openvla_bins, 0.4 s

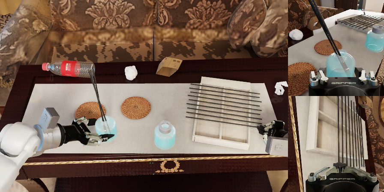R 374 103 1063, -14 -14 98, 12 -98 -13, 2. L -123 108 1078, 72 -3 70, 58 58 -57, 68. Camera 886, -2 -69 -72

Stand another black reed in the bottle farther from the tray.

126 101 102 136 130 107 0 128 128 128 128 128 128 143
